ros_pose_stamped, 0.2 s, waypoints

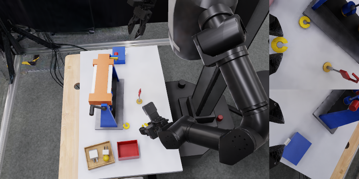R 223 -265 192, 41 29 -86, 57 -82 0, 44. L 210 232 57, 26 -49 -83, -88 -47 0, 34. Camera 312 724 1192, -5 -53 -85, -99 10 0
right_pose: {position: {x: 0.2232, y: -0.2652, z: 0.1921}, orientation: {x: -0.921, y: -0.290, z: -0.248, w: 0.078}}
right_gripper: {position: 0.0438}
left_pose: {position: {x: 0.2104, y: 0.2324, z: 0.0566}, orientation: {x: 0.821, y: -0.492, z: 0.247, w: 0.150}}
left_gripper: {position: 0.0338}

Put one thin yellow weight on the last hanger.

right_gripper: {position: 0.0447}
left_pose: {position: {x: 0.2176, y: 0.1623, z: 0.0581}, orientation: {x: 0.747, y: -0.591, z: 0.235, w: 0.192}}
left_gripper: {position: 0.0218}
